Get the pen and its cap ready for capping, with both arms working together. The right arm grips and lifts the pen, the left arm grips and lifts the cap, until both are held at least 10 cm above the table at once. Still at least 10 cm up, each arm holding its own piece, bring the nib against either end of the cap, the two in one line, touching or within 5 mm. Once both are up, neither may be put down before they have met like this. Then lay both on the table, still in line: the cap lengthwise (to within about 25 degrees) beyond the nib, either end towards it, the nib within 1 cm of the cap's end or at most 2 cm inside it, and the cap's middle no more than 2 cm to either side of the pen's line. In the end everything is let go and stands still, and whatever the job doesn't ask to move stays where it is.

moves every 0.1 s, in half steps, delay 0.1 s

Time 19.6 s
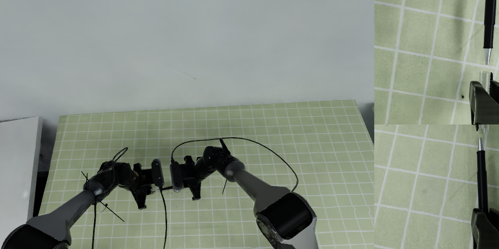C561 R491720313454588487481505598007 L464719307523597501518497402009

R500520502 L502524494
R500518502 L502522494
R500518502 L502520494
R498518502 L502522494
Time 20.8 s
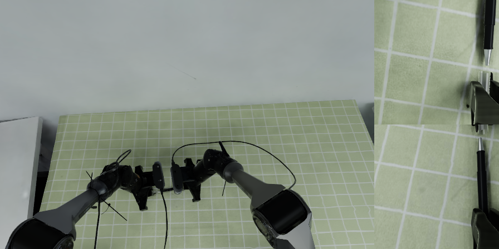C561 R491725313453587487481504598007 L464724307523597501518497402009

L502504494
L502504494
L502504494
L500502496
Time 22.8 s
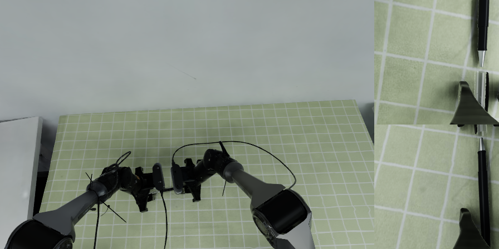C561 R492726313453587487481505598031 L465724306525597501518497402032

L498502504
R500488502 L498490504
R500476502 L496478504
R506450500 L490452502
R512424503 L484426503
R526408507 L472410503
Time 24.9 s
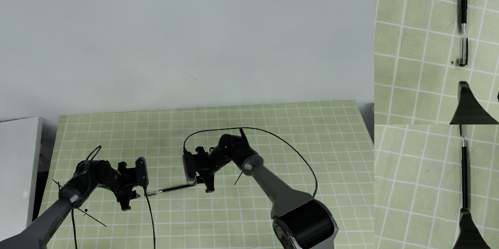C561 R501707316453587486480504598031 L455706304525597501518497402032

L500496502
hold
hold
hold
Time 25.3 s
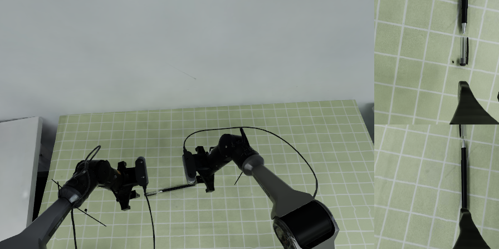C561 R501707316453587487480504598031 L455706304525597501518497402032

hold
hold
hold
hold
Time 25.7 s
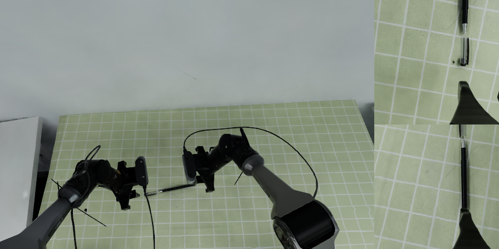C561 R501707316453587487480504598031 L455705304525597502518497402032

hold
hold
hold
hold
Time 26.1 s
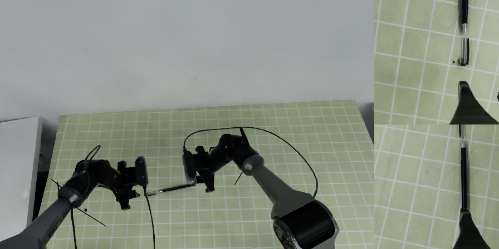C561 R501707316453587487480504598031 L455705304525597502518497402032

done
